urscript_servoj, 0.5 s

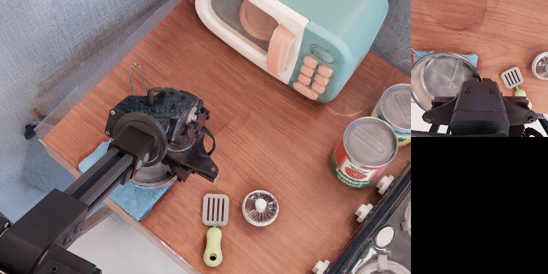R joints 12 8 30 0 51 4, 270 56 59, -1 0 -100, 11 -99 0, 10. Camera 93 -122 767, 30 23 -93, 62 -79 0
servoj([0.2113, 0.1446, 0.5159, 0.0039, 0.8978, 0.0682])
rq_move(211)

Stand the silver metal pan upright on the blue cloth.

servoj([0.2627, 0.1444, 0.5946, 0.0068, 0.8091, 0.1521])
rq_move(255)
